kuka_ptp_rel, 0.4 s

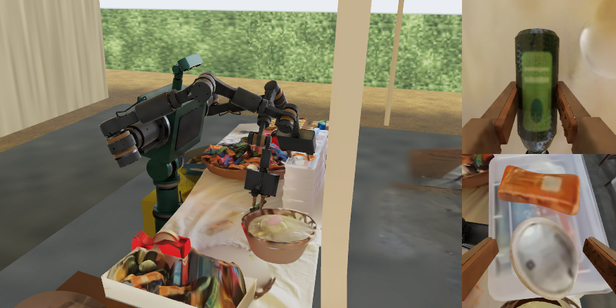R joints 36 102 99 48 35 60 -88, 548 2 278, 3 58 -82, 100 -7 -1, 67. L joints -27 94 35 -92 -115 38 22, 378 8 30, -7 -30 -95, -97 23 0, 25. Camera 865 -1682 906, -32 88 -34, 94 34 0

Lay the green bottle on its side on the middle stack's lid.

R: PTP_REL {A1 4.38, A2 -0.97, A3 -0.16, A4 -4.62, A5 -1.64, A6 8.12, A7 4.87}
R: GRIP(67.2)
L: PTP_REL {A1 -8.68, A2 -6.93, A3 -7.87, A4 -6.03, A5 -5.80, A6 8.40, A7 1.43}
L: GRIP(11.5)
